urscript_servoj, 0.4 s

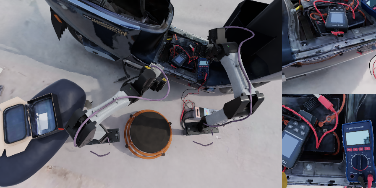R joints 4 92 92 -61 12 19, 389 -316 204, 49 -18 -86, -32 -95 2, 84. L joints -53 82 59 -8 -8 -4, 282 -22 190, 62 -60 -50, -69 -72 0, 90. Camera -84 137 953, 32 -8 -94, -9 -99 6
servoj([0.0728, 1.6035, 1.5999, -1.0629, 0.2117, 0.3361]) # right
rq_move(28) # right
servoj([-0.9244, 1.4236, 1.0278, -0.1336, -0.1340, -0.0771]) # left
rq_move(13) # left

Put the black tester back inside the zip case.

servoj([-0.0799, 1.4237, 1.5509, -1.1605, 0.0427, 0.0572]) # right
rq_move(26) # right
servoj([-0.9225, 1.6800, 1.2017, -0.0707, -0.1174, -0.0714]) # left
